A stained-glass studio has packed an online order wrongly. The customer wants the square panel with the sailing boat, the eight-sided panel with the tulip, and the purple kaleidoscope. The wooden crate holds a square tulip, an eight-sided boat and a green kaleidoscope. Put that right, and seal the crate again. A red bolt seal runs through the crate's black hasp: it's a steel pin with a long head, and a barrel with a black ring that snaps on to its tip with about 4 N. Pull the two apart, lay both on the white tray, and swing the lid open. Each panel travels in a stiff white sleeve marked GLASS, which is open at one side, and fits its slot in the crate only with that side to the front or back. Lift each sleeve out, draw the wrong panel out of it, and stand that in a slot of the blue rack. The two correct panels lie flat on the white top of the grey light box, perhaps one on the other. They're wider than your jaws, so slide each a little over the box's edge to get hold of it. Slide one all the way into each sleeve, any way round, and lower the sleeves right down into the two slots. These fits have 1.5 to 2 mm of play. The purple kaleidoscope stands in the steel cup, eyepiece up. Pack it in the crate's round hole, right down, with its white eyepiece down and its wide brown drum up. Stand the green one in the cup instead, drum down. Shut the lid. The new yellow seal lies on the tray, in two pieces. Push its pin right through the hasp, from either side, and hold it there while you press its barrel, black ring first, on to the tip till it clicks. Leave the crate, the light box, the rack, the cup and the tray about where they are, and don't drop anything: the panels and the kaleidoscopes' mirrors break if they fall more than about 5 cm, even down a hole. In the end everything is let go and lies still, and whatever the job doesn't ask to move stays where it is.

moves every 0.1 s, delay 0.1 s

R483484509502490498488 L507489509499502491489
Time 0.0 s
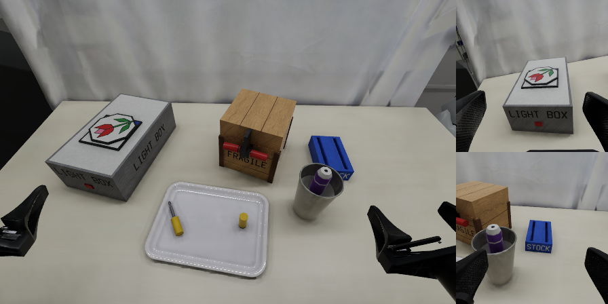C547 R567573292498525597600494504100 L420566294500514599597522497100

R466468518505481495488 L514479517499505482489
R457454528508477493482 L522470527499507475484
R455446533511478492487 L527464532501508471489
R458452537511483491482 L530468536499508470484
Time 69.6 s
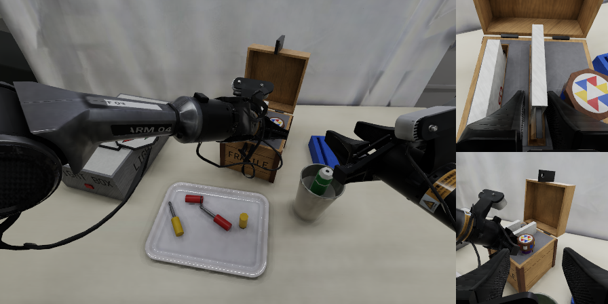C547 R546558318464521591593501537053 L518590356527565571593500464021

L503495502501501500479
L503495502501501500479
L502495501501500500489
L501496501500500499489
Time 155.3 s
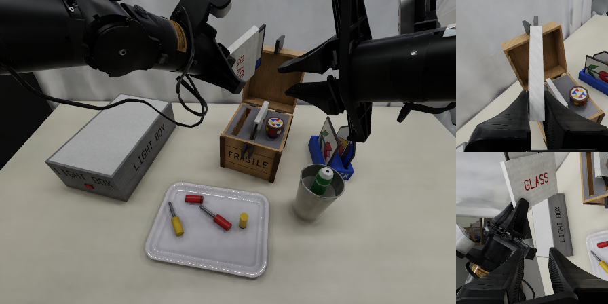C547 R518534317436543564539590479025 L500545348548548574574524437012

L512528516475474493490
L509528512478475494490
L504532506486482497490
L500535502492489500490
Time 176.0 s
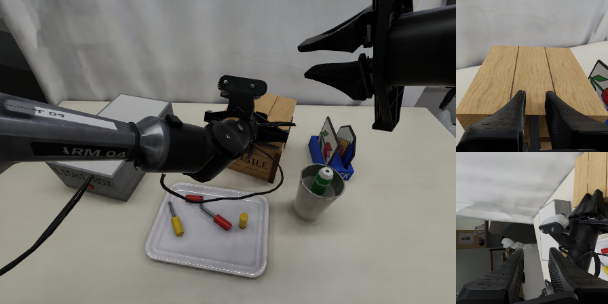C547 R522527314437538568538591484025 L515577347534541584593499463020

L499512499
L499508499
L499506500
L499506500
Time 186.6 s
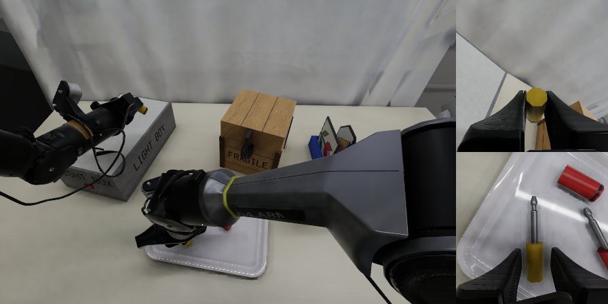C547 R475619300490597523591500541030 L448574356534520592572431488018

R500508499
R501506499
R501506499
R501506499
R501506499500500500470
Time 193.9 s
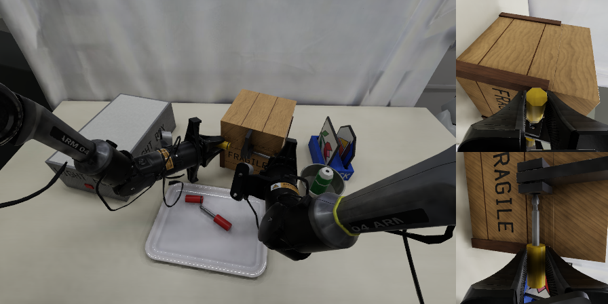C547 R527597334516540590518409537018 L496595347576522561510403524018

R483497504501497500490
R500500500500500500490 L500500500
hold
hold
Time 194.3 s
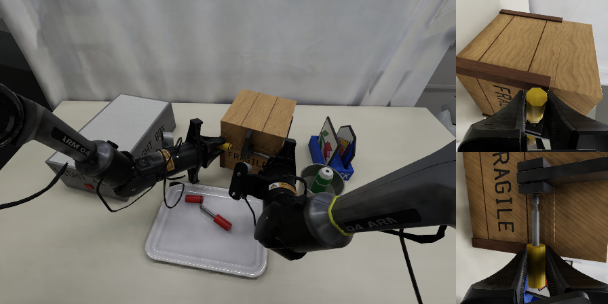C547 R527597334518540590518409537018 L497596346577523560510403523018

R497500500
R497500500
R498499498
R499498496
R499498495501500500490
R500496493
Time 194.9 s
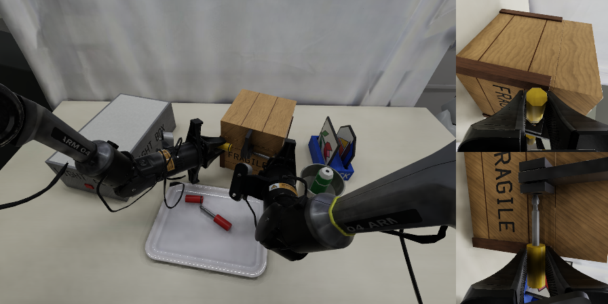C547 R527597333517540590517409537018 L497596346577523560510403523018

R500496494
R500496496
R501495497
R501495498
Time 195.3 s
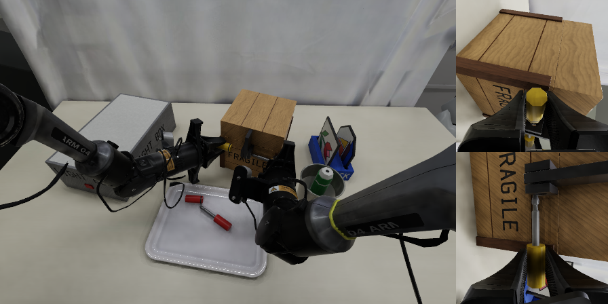C547 R527597332517540590516409537018 L497596346577523560510403523018

R501495498
R501495498
R501495498
R502496499
R502498500
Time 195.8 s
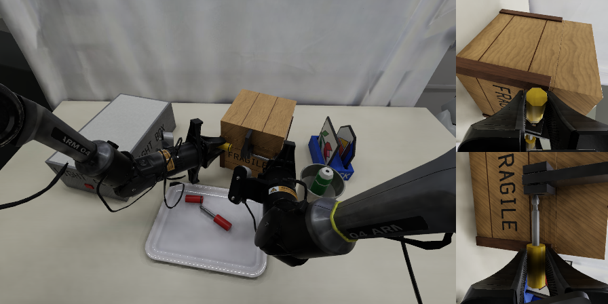C547 R526596332516539590517409537018 L497595346577523560510403523018

R503500500
R503501500
R502501500
R502501500
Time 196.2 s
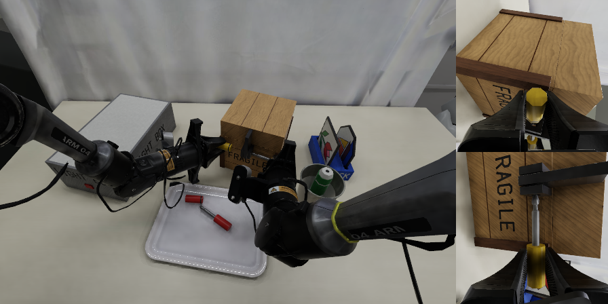C547 R526596332517539591517408536018 L497595346577523560510403523018

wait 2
R501501501
R500500502500501501490
R498500502
R496500503
R493500504
R491500505
R489500506
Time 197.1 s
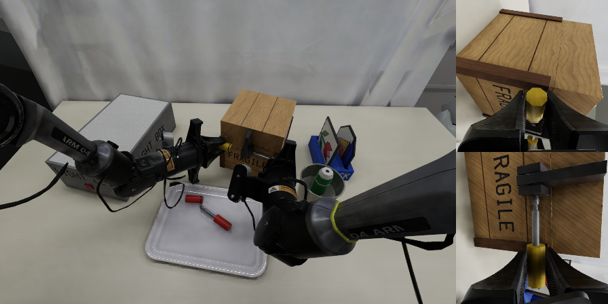C547 R526596332517539591519408536018 L497595346577523560510403523018

R489501506500498499490
R489500506
R487499507
R485499509500496500490
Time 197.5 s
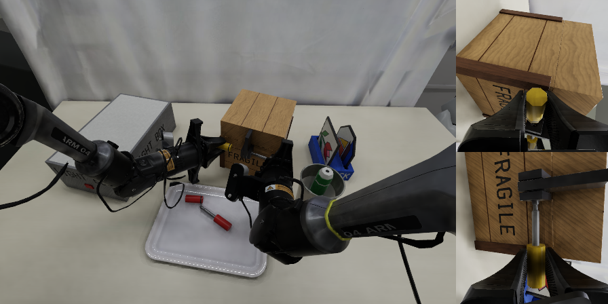C547 R525596332518539590518408536018 L497595346577523560510403523018

R500500500500500500490
R500500500
hold
hold
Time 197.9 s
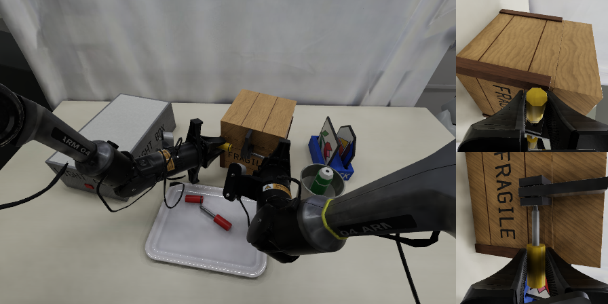C547 R524596333517539591518408536018 L497596346577523560510403523018

hold
R499500502
R499500503500499500490
R496499504
R494500505500498500490
R492499506
R489500507500497500490
R489500508500497500490
R488500508500497500490
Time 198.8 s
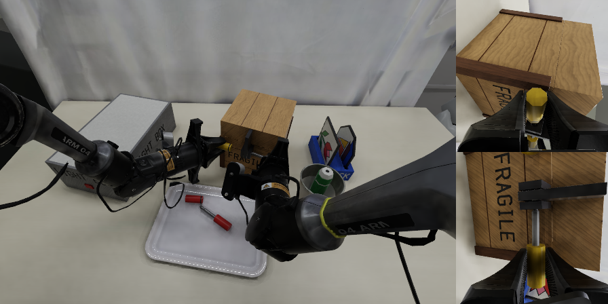C547 R523596334517539591518408536018 L497596346577523560510403523018

R487500508500496499490
R487500508500496500490
R485500509500496500490
R500500500500500500490
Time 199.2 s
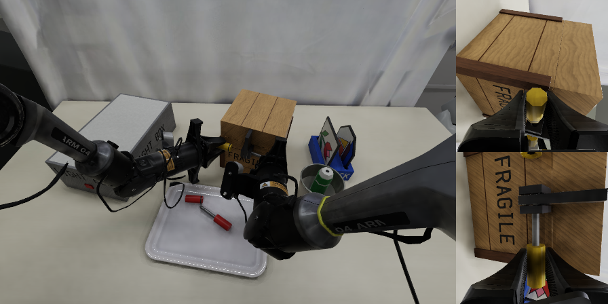C547 R523596334516539591517408536018 L497596346577523560510403523018

R500500500
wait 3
R498500501500498500490
R498500501
R498501501500497501490
R497501502500497501490
R495501503500496501490
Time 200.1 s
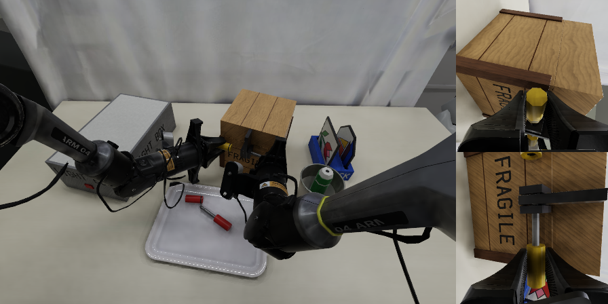C547 R522596334516539591517408536018 L497596346577523560510403523018

R493500504500497500490
R490500505499497500490
R488500506499497500490
R485500507499497500490
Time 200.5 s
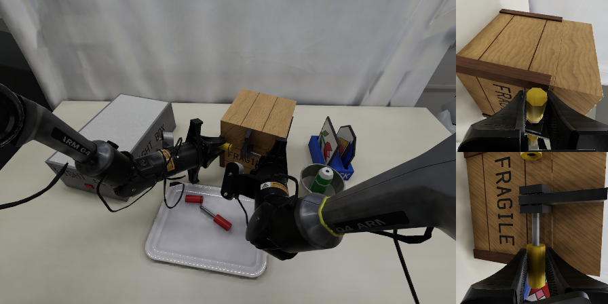C547 R522596334515538591517408536018 L497596346577523560510403523018

R500500500500500500490
R500500500
hold
hold
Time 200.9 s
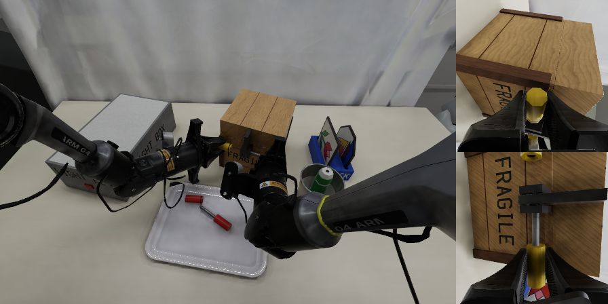C547 R522596334515538591516408536018 L497596346577523560510403523018

hold
R499500500500498500490
R500500499
R500501499499498501490
hold
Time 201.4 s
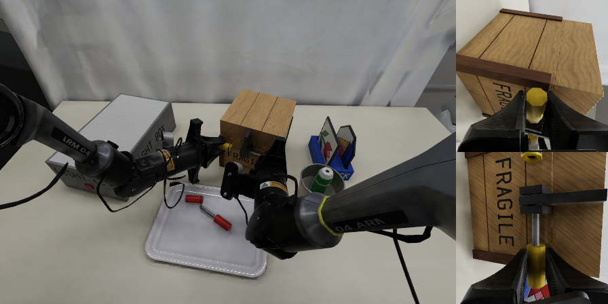C547 R522596334514538591516408536018 L497596346577523560510403523018

hold
hold
hold
hold
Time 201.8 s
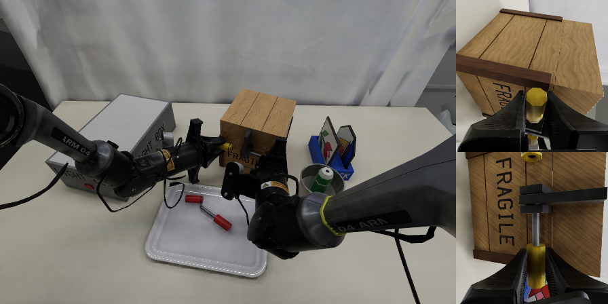C547 R522596334513539591517408536018 L497596346577523560510403523018

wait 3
R498500500
R496500501500499500490
R494500502
R492500503
R490500504
R488500505
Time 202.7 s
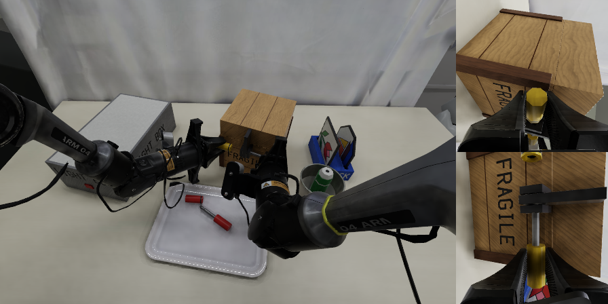C547 R522596335513539591517409537018 L497596346577523560510403523018

R489500504
R489500504
R489500504
R489500504
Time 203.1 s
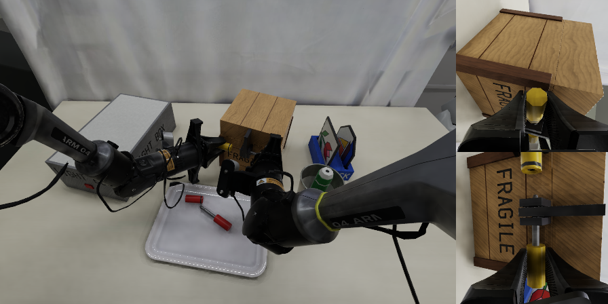C547 R519596336512539591516409537018 L497596346577523560510403523018

R489500504
R489500504
R490500503
R492500502
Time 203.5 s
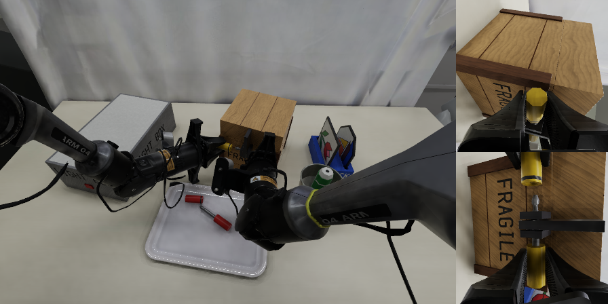C547 R517596337512539591516409537018 L497596346577523560510403523018

R495501501
R496501501
R497501501
R497501500
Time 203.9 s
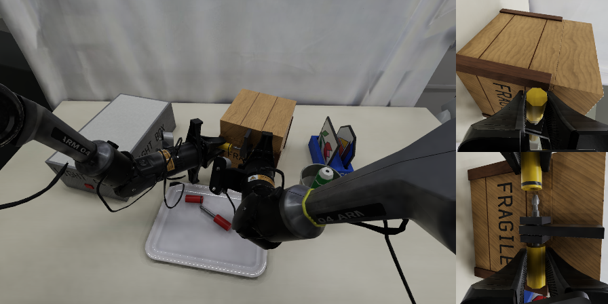C547 R516596337512539591517409537018 L497596346577523560510403523018

R497501500
R498500500
hold
hold
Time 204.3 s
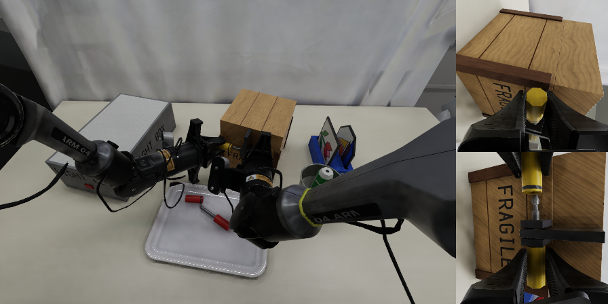C547 R515596337512539591517409537018 L497596346577523560510403523018

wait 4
L500499501500501499490
L500498501
L501498501
L501498501
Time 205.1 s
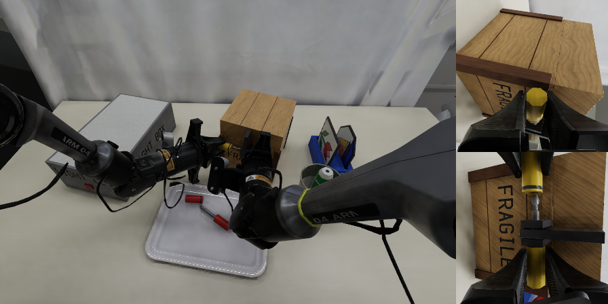C547 R515596337512539591517409537018 L497596346577523560510403524018

L501498502
L501498502
L501498502
L501498502
